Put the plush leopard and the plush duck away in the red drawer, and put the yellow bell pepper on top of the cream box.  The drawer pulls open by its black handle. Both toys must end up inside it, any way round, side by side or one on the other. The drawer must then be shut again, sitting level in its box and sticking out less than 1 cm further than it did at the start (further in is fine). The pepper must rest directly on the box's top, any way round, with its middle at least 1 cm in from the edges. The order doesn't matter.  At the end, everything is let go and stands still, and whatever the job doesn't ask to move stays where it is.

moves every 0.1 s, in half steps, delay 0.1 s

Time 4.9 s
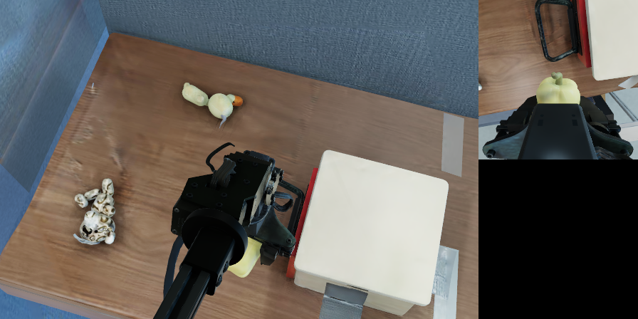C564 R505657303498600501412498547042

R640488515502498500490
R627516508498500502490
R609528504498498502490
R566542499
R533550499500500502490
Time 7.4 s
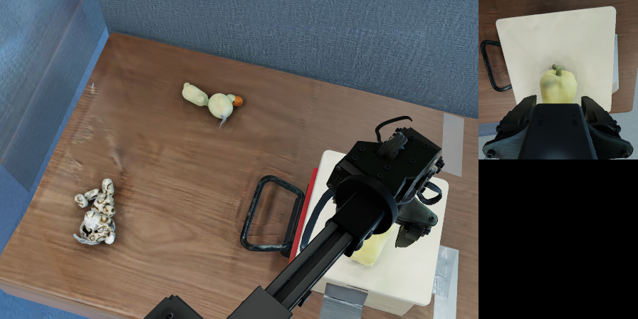C564 R535655306497600500408497540051

R441434530501496494481
R402462549501494494489
R372480567501488496500
R368518564499484496500
R378550558497484495500
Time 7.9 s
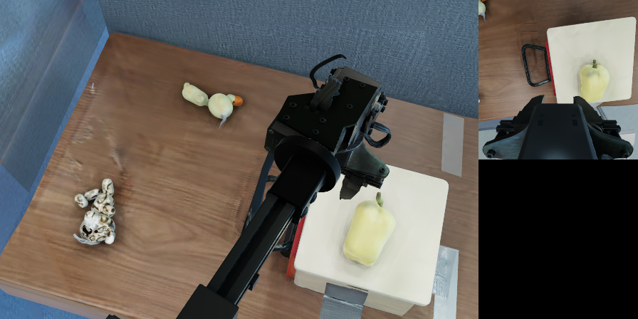C564 R519645314498600503409497542033

R415592537495486493500
R446620522495486495500
R473638504493490496500
R488636500493492496500
R493616496493494496500
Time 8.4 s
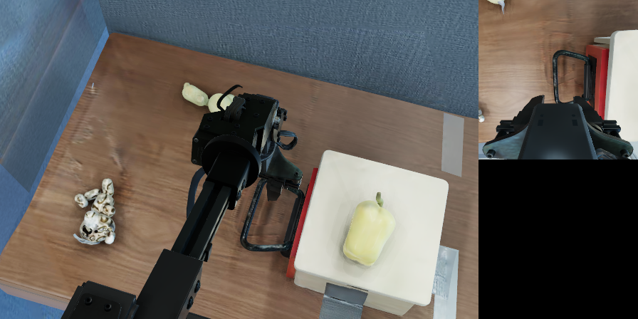C564 R505669321501600503407499536033

R493600494494494499500
R493572496496496499500
R495552497494496499500
R496526499496496497479
R496510499498496498479
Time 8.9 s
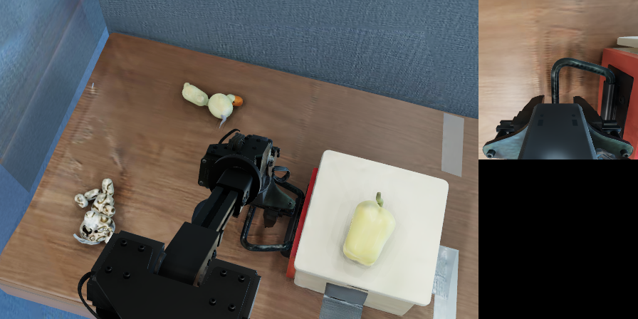C564 R505688321501600500406501535029

R496502501498498498487
R496500499
hold
hold
hold
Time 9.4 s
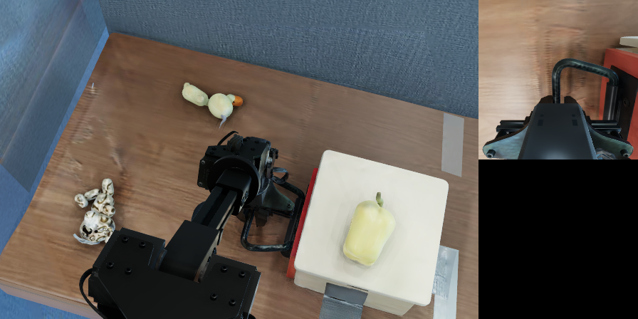C564 R505688321501600500406501534012

hold
hold
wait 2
R478500508
R456500515
R430498524
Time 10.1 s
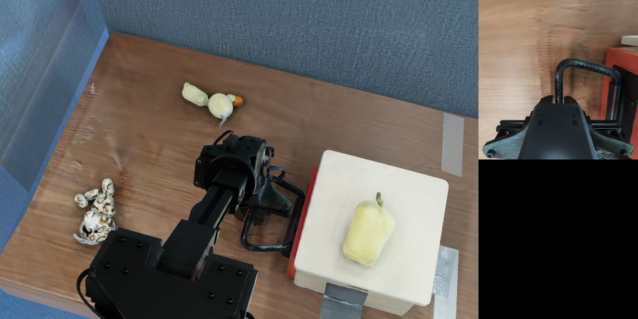C564 R503688322502600500407502536012

R411498533
R401500533500492502500
R404498531502492502500
R424500523500492502500
R441502516500494502500
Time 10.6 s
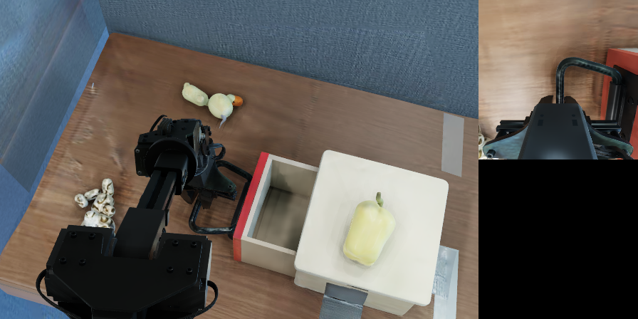C564 R486688328503600500406502535012

R465502509
R481500504
R489500502
R492500500
R491500502
R491500502
R494500501
R492500500
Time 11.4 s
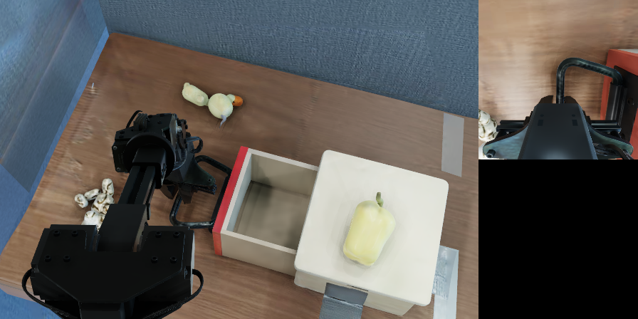C564 R482688329503600500406502533012

R496500501
hold
hold
hold
R500478500500500500509
R502458500500500500509
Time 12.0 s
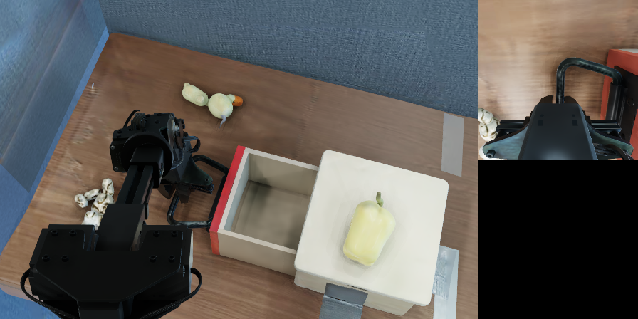C564 R481688329502600500406502533014

R506440501503522505506
R511426508508544510500
R522444523505566517531
R529464539499582522531
R551488560493590525519
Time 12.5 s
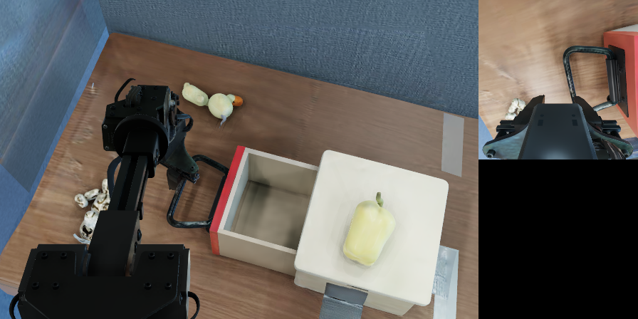C564 R477675332491600502421492561040

R564508575486590526500
R568522584484588525500
R570532584484588525500
R565536573486584526500
R562534564487580524500
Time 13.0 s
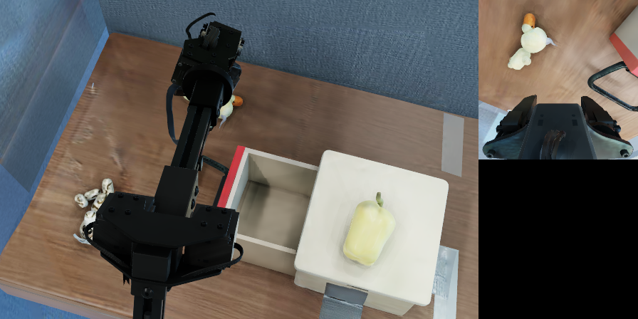C564 R485675353469595508487488598050

R557528551488564518500
R551526541491552514500
R541528521494534509500
R532530505495516503500
R527518497498510502500
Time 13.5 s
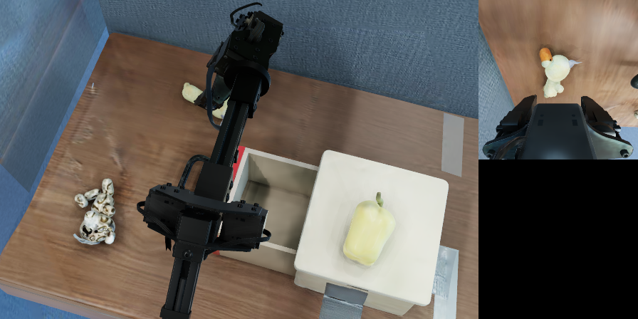C564 R491680364461591516530496595050

R525506499500508500500
R525502497500506500500
R525500497
R525502497500506498500
R525502497500506498500
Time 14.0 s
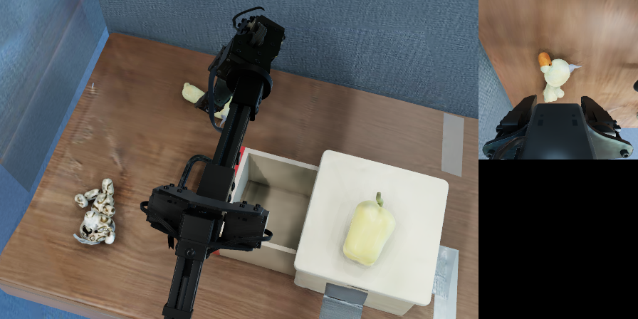C564 R492682364460590516531497595050

R519500496
R513500497
R504500499
hold
hold
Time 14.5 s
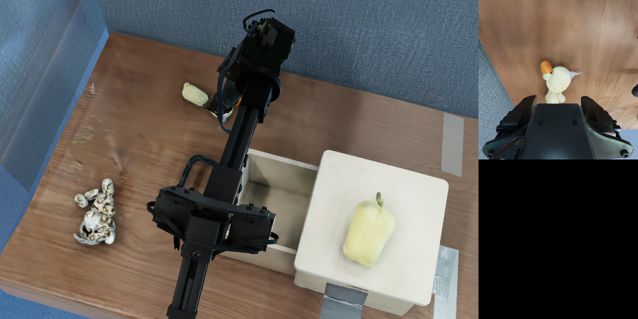C564 R494682363460590517533497594050

hold
R496516499
R488528498
R490540498
R490542500
R491534502
R490530500
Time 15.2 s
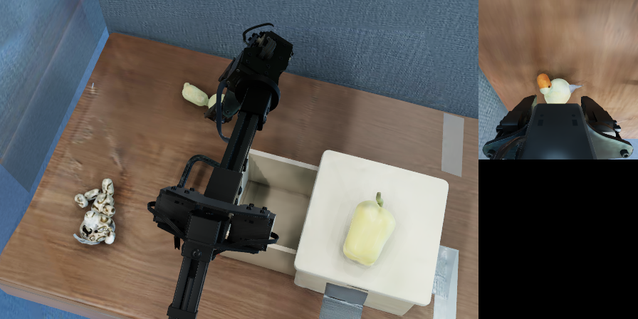C564 R495688363461591517535497594050

R491516502500500500460
R493508503500500500460
R493504503500498500462
R495502503500498500473
R495502503502500500473
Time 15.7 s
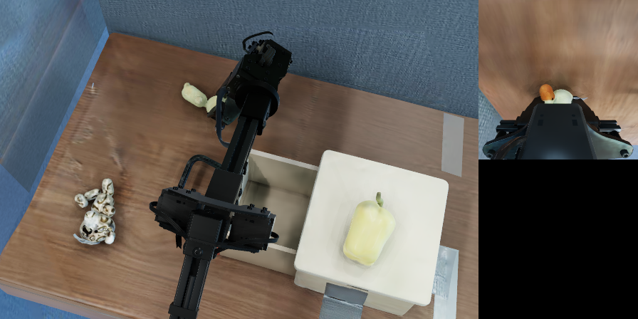C564 R494691363461591516535498594027

R496502501502500500473
R493500503
R494498501
R496498501
R496500501
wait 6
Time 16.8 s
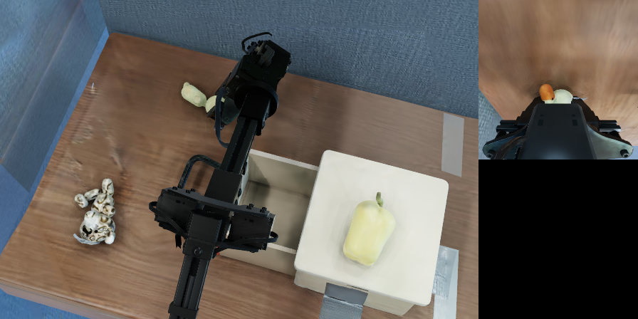C564 R494691363461591517535498594027

R500476498
R502454498
R514422472499492484490
R525396450498486469490
R534376436500484459490
R536368434503482456490
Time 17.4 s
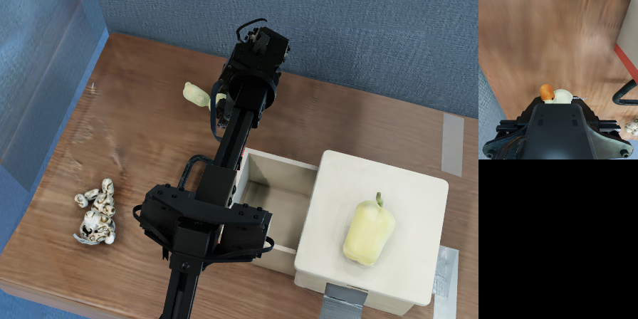C564 R496679356471595513529496595027

R535370430502480453490
R536372428504480454490
R534384423502480453490
R537394420500480453490
R538444418496480450490
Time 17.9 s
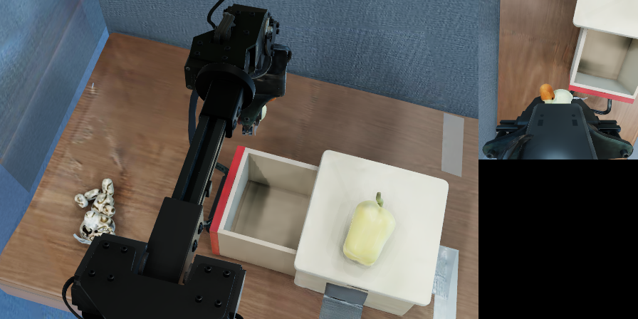C564 R505652339509599511509488599027

R538488416495480448490
R528526432493484458490
R521548447492488468490
R515542466494492478490
R509532475495494485490
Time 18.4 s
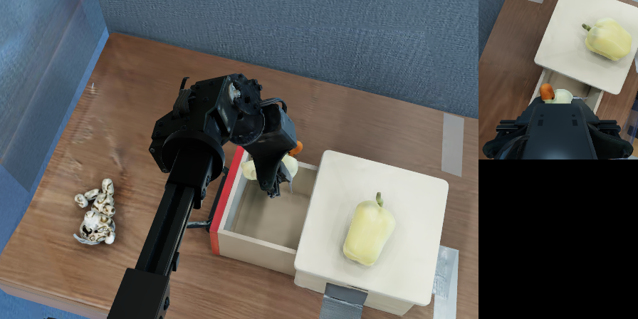C564 R512655322541591507492496600027

R508512491500498490490
R505502497
R504496501
R504494501
R506494501
R506494501
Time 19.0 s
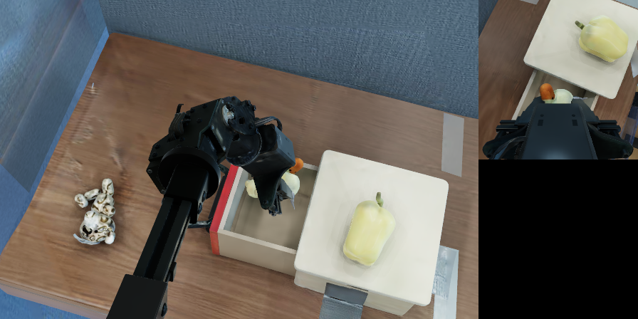C564 R512659320545589507490497599027

R504496499
R502496500
hold
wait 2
R503522496
R505546495
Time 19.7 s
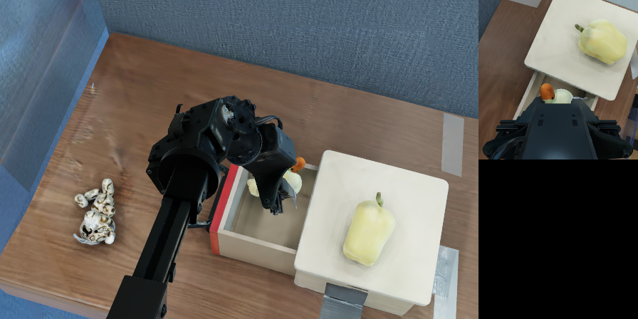C564 R513658320546588508490496599027

R503570495
R503586495
R504580493493500503490
R502566492493500503490
R501548494
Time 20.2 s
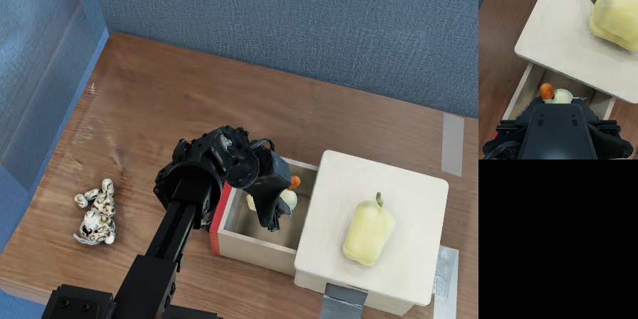C564 R512673320546588510489495599027

R501540494
R503524495
R503512495
R503504496498500500515
R503504496498500500515
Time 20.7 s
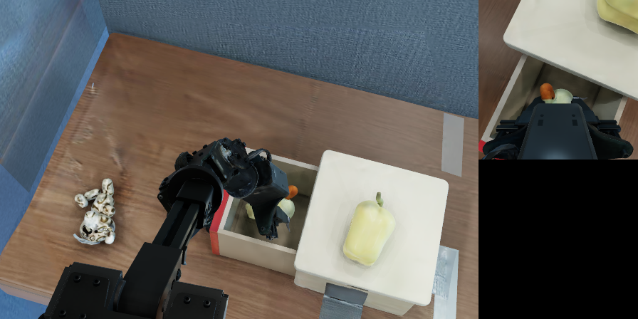C564 R512678320546588509489496599027

R503504496498500500513
R503504495
R503504496
R503504496
hold
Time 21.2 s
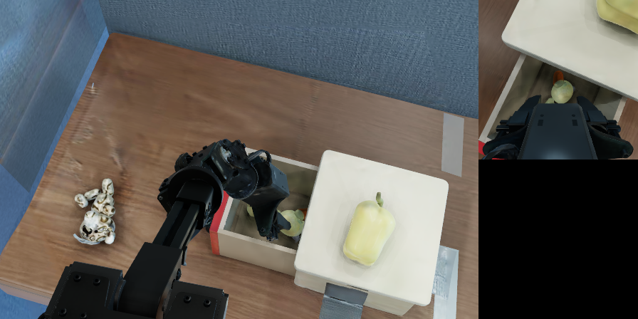C564 R512679320546588508488497599040

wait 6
R496474501
R492452500
R486422499497486505500
R479400502494472511500
R438418503493446513511
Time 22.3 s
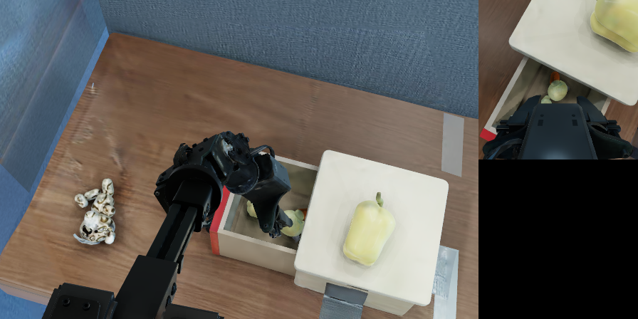C564 R512671318544590507480502598040

R399446505493424515511
R360474506490416516507
R340488505490416516500
R334510502487410516500
R334526500486402518500
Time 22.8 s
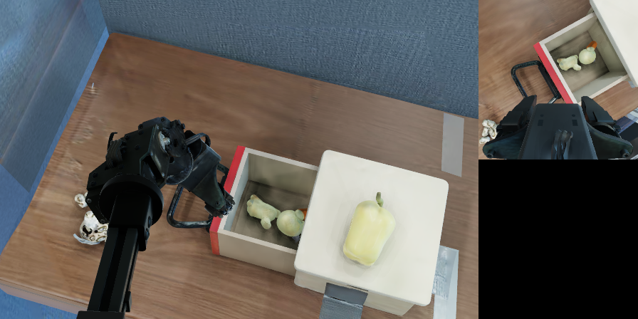C564 R488662319524595519427505568051

R353552498493400515500
R370574497500404510500
R402580490500424508500
R424572490499440506500
R455554493497464504500
